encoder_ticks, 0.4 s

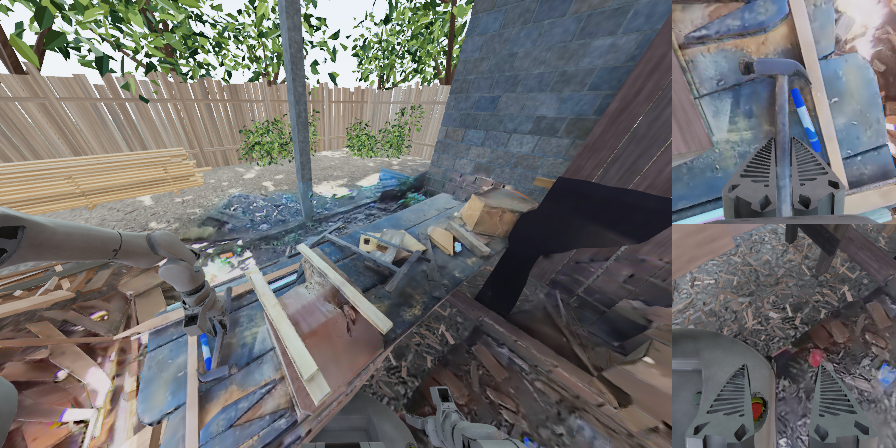R joints -87 -7 5 -101 4 -45 5, 228 -300 -178, 34 0 -94, 0 -100 0, 119. L joints -52 64 146 -85 38 -38 -27, 408 431 51, 0 1 -100, -28 96 1, 27. Base. Camera 46 23 748, 84 -1 -54, -1 -100 1
1058,1964,2108,898,2098,1541,2108,119,1462,2774,3712,1082,2486,1616,1739,27,0,0,2048

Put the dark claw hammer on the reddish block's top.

1058,1964,2108,898,2098,1541,2108,119,1432,2791,3717,1064,2481,1603,1720,0,0,0,2048
